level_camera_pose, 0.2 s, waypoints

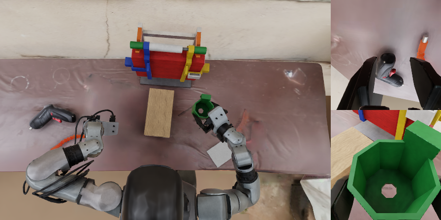R 156 710 128, -51 49 71, 81 -1 59, 71. L -277 759 77, -38 90 21, -11 18 -98, 38. Camera 860, 2 98 17, 100 -2 0
R539678282449549571581499559071 L431690269462590521489518402038

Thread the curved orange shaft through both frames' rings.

R537676283445547568577499563030 L427697262456590505495504400037
